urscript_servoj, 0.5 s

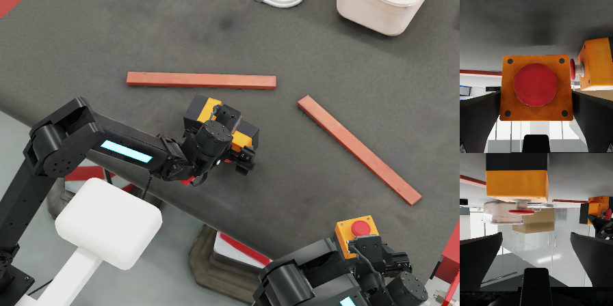R joints -34 115 47 29 -65 -39, 408 -332 103, 77 57 -30, -60 80 -3, 83. L joints -31 127 77 15 -26 -15, 517 14 80, 83 -2 -55, 4 100 2, 77. Camera -297 -466 1350, 50 30 -81, 52 -86 0
servoj([-0.5900, 2.0040, 0.8173, 0.5096, -1.1359, -0.6788]) # right
rq_move(1) # right
servoj([-0.5478, 2.2130, 1.3360, 0.2642, -0.4538, -0.2566]) # left
rq_move(21) # left

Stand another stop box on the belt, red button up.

rq_move(0) # right
servoj([-0.5481, 2.2085, 1.3348, 0.2767, -0.4616, -0.2573]) # left
rq_move(77) # left
